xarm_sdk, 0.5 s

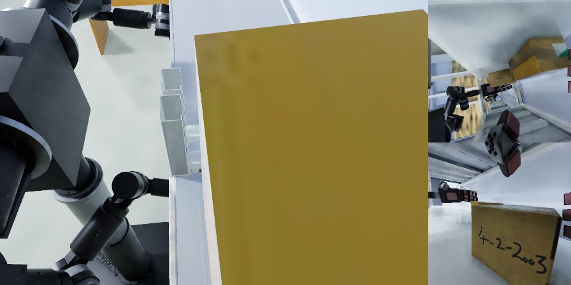R 539 -68 142, 66 34 67, 69 7 -72, 108, tips -35 86 165, 44 202 221, 41 229 196, 40 248 165. L 524 433 148, 22 -71 67, -67 39 63, 117, tips -33 -92 163, 54 -217 211, 50 -244 186, 47 -261 153. Camera 410 -592 890, 6 62 -79, 99 -10 0
right.set_servo_cartesian([539.2, -68.3, 141.9, -47.2, -10.9, -72.7])
right.set_gripper_position(788)
right.move_thumb(-34.7, 86.2, 165.5)
right.move_index(44.4, 202.3, 220.8)
right.move_middle(40.7, 229.3, 196.4)
right.move_ring(40.5, 248.2, 164.7)
left.set_servo_cartesian([524.0, 433.4, 148.2, 43.5, -23.1, 39.6])
left.set_gripper_position(816)
left.move_thumb(-33.0, -92.1, 163.1)
left.move_index(54.4, -217.3, 211.1)
left.move_middle(50.4, -244.0, 185.9)
left.move_ring(46.9, -260.9, 152.9)

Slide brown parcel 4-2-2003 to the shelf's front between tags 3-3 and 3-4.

right.set_servo_cartesian([541.3, -78.3, 115.1, -46.7, -0.7, -73.6])
right.move_thumb(-34.4, 86.3, 165.5)
right.move_index(44.5, 201.8, 220.4)
right.move_ring(40.4, 247.7, 164.3)
left.set_servo_cartesian([553.6, 467.2, 113.2, 38.7, -7.6, 29.0])
left.set_gripper_position(814)
left.move_thumb(-33.0, -92.1, 163.0)
left.move_index(54.2, -217.2, 211.1)
left.move_middle(50.6, -244.1, 185.9)
left.move_ring(47.0, -260.9, 152.9)
